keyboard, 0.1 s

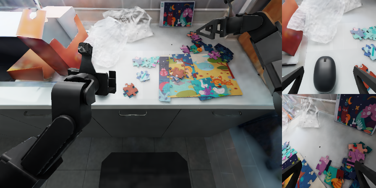R 273 334 511, -70 50 50, 68 29 67, 96. L -141 344 268, 4 61 79, 100 2 -7, 89. Base. Camera 430, 0 87 50, 100 0 0

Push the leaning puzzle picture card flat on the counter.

L> d6 r16 s4 i2
